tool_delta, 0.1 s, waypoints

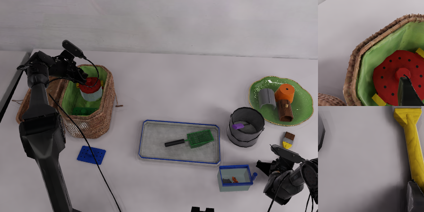R 408 943 486, 37 65 66, 88 -1 -48, 12. L -281 808 788, 36 75 55, 76 11 -64, 25. Camera 957, 0 78 62, 100 0 0

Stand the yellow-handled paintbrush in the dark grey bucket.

R500500501500500501488 L506495485506506502499
